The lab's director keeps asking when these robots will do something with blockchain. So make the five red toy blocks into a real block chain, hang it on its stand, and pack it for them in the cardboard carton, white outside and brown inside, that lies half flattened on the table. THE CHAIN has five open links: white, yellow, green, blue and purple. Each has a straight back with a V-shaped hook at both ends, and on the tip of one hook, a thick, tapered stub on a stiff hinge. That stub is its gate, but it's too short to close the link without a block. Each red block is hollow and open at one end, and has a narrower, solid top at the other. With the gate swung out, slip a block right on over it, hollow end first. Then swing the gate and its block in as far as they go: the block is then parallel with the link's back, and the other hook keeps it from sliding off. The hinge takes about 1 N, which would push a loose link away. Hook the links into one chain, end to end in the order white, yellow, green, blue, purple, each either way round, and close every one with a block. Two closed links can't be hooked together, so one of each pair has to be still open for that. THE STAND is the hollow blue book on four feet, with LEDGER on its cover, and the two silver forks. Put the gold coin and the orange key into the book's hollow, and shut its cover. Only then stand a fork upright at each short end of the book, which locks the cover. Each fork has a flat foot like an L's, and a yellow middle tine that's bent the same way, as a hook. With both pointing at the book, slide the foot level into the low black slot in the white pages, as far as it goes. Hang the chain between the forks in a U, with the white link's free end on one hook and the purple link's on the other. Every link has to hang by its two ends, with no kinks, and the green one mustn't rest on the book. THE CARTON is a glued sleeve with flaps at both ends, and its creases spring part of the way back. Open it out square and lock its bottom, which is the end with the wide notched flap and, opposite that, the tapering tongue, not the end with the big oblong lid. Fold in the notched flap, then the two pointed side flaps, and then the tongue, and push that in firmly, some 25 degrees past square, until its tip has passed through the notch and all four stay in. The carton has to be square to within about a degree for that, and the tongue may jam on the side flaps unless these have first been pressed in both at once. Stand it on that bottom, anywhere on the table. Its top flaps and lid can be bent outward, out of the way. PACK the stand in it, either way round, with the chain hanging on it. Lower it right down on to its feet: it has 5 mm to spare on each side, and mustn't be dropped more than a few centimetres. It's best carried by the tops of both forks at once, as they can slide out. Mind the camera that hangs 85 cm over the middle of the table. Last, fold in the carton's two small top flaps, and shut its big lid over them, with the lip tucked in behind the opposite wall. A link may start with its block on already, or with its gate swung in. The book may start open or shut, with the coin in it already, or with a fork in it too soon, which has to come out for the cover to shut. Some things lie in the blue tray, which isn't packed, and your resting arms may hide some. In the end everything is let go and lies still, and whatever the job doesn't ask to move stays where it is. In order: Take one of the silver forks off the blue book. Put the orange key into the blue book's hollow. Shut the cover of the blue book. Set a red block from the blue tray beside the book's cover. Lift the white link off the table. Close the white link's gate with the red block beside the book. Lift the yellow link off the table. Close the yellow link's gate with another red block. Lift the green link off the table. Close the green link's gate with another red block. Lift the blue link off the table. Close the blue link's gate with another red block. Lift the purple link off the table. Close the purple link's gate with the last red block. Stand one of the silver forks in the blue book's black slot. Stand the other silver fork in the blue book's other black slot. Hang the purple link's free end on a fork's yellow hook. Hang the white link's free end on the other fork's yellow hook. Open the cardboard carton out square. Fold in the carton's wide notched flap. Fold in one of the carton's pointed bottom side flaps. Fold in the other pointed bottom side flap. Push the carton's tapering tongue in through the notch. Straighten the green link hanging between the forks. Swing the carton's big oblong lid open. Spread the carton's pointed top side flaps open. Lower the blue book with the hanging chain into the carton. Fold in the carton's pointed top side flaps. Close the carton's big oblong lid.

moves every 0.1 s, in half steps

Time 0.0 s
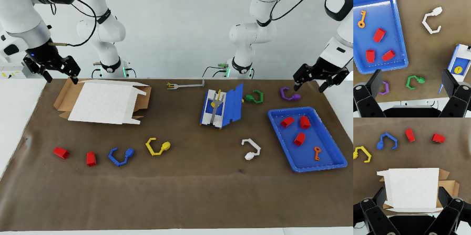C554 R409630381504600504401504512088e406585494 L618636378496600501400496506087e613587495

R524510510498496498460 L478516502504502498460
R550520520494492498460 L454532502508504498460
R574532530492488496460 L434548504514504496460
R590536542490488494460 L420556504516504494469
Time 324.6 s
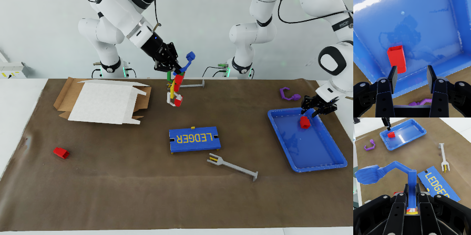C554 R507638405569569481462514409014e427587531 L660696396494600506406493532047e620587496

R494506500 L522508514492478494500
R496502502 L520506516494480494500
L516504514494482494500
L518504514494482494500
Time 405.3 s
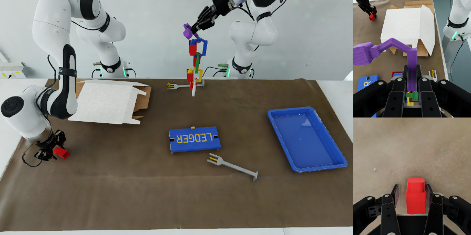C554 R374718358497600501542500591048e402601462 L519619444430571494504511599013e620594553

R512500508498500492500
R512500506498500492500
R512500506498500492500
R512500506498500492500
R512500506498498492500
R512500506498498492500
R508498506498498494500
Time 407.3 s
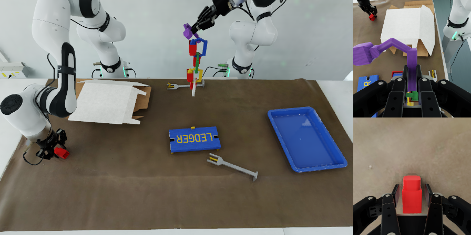C554 R375717359500600500542500591039e402600464 L519619444430571494504511599013e620594553

R500502500500500500460
R500502500500500500469
R500502500500500500469
R500502498500500500469
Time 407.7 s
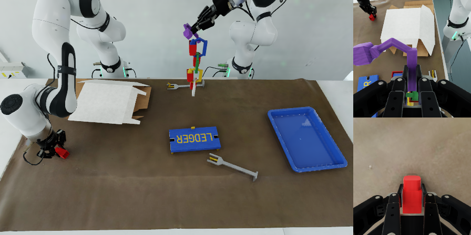C554 R375717359500600500542500591032e402600464 L519619444430571494504511599013e620594553

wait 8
R498486498
R498470498
R502438500
R508408502500498500490
R526384510502490496490
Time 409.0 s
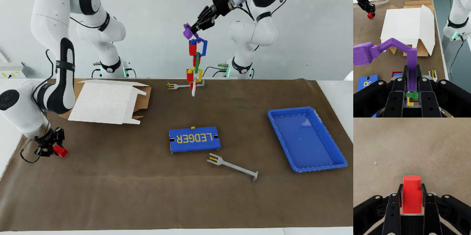C554 R376711359501600499541500591032e402598467 L519619444430571494504511599013e620594553

R542372516502482496490
R568376526502470492490
R586386532502462490490
R602396538502456488490
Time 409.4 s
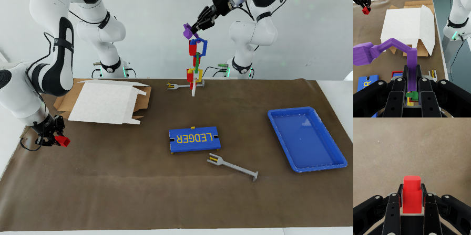C554 R386692362507600499527499596032e403592476 L519619444430571494504511599013e620594553

R612404542500454486490
R616408544500454484490
R616410548498452484490
R616410550496452484490
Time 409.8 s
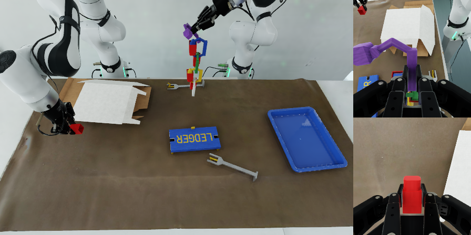C554 R405678366516599500501500600032e405589484 L519619444430571494504511599013e620594553

R614410550496452484490
R614410552494454484490
R612410550494454484490
R612410548492454484490
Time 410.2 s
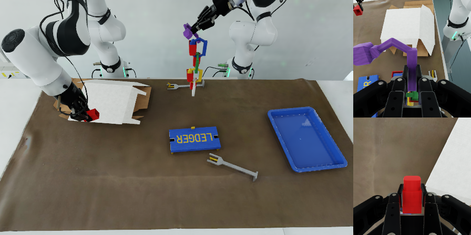C554 R423664373525597501476505597032e406586491 L519619444430571495504511599013e620594553

R612408548492454484490
R612408544490454482490
R612406542490454482490
R610404540488454484490
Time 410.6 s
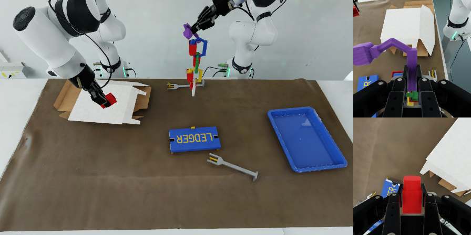C554 R442651379534594501454515588032e408584498 L519619444430571495504511599013e620594553

R610404538488454484490
R612404538486456484490
R610404536484456482490
R610404536484456482490
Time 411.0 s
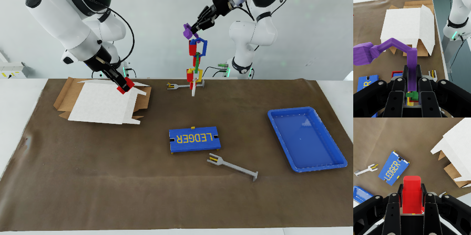C554 R460637385543590502437528572032e409584501 L519619444430571495504511599013e620594553

R610404538484456482490
R610404538482456484490
R610404536480458484490
R610404536480458482490
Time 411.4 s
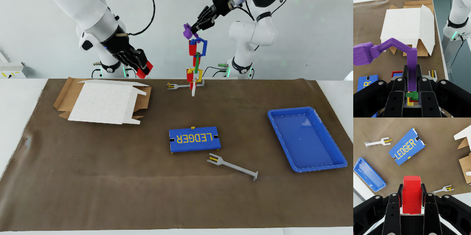C554 R478623391551586503426542552032e410584502 L519619444430571495504511599013e620594553

R610404536480458482490
R608406536478458482490
R608410534478458482490
R600432534478462484490
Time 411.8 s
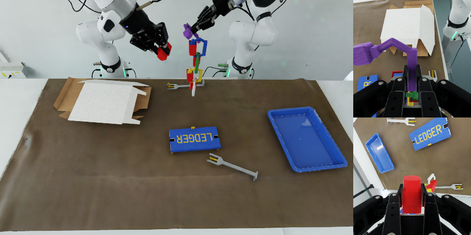C554 R495609398559581504422556529032e412584503 L519619444430571495504511599013e620594553

R594452532480466486490
R576472520484472488490
R566498522484476488490
R554514520486480488490
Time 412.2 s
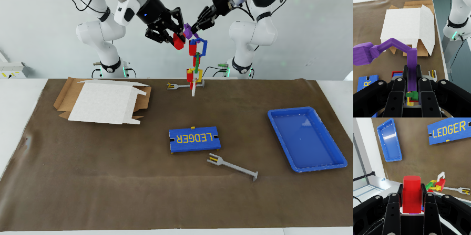C554 R508605404564577505423563510032e413584504 L519619444430571495504511599013e620594553

R546528522486482490490
R534530524490486492490
R524528526492490494490
R514522526494492494490
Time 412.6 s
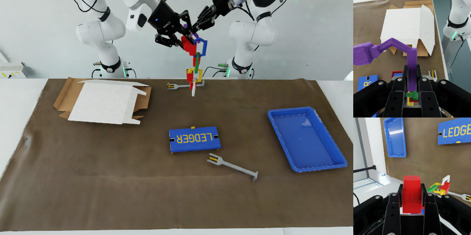C554 R514609406566575506425566499032e413584505 L519619444430571495504511599013e620594553

R510518524494494496490
R506516520496496496490
R506514518496498496490
R506512516496498496490
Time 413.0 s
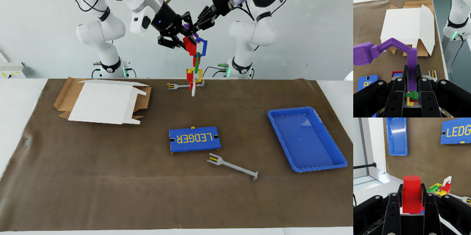C554 R516611409567574507427568495032e413583507 L519619444430571495504511599013e620594553

R506512516
R504512516498498496490
R502508514
R498504510
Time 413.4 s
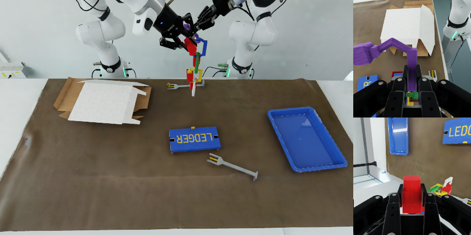C554 R517613410568573507428569493032e412583508 L519619444430571495504511599013e620594553

R496500508
R498498506
R498498504
R498498504
